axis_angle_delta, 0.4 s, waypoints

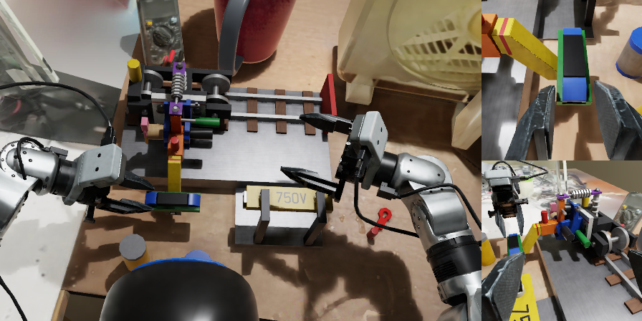R 314 -146 159, 39 91 -10, 92 -40 1, 81. L 273 65 72, -5 -88 -48, -100 6 -1, 27. Camera -3 -2 716, 46 -10 -88, -5 -99 9

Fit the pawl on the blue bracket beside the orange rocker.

right position: 1.3 -2.9 0.3; rotation: -0.65 -0.76 -0.08 22.9; gripper: 3.8
left position: 0.6 3.3 2.3; rotation: -0.08 0.17 0.98 1.5; gripper: 6.9
